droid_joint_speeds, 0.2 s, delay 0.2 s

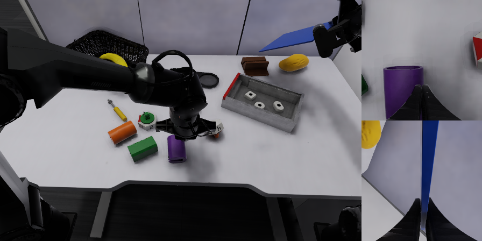R joints -7 98 -68 -71 -4 -55, 501 -376 251, 90 -8 -42, 40 51 76, 4. L joints -60 105 -65 21 52 -72, 240 26 59, 26 6 -96, 7 -100 -4, 0. Camera -93 16 536, 63 4 -77, 5 -100 -1

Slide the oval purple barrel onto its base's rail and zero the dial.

[0.36, 0.35, -0.71, 0.65, 1.05, -0.29, 1.00, -0.03, -0.12, 0.17, -0.01, 0.01, -0.11, 1.00]
